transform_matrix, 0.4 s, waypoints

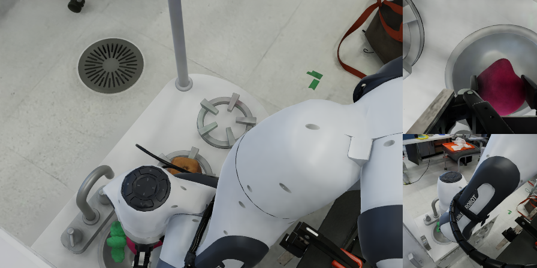R 595 254 52, 9 4 -100, -50 86 -1, 53. Camera 363 382 1061, 25 -35 -90, -81 -59 0
matrix: -0.860 -0.502 0.088 0.595 -0.500 0.865 0.044 0.254 -0.098 -0.006 -0.995 0.052; gripper: 0.053

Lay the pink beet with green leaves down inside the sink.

matrix: -0.860 -0.502 0.091 0.592 -0.499 0.865 0.048 0.259 -0.103 -0.004 -0.995 0.030; gripper: 0.013
